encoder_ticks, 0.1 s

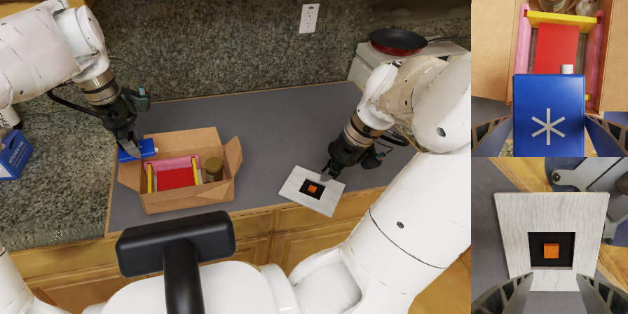R joints 80 -65 -116 -99 -86 -8 -57, 377 -370 148, 18 19 -96, -74 67 0, 41. L joints -56 -77 61 -70 -79 25 -79, 469 103 239, 2 -18 -98, -99 -12 0, 60. Camera -118 -31 735, 71 -14 -69, -19 -98 0
2955,1306,724,916,1071,1953,1400,41,1406,1173,2747,1251,1155,2334,1154,60

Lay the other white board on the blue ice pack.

2955,1306,724,916,1071,1953,1400,40,1418,1157,2730,1250,1151,2326,1162,19
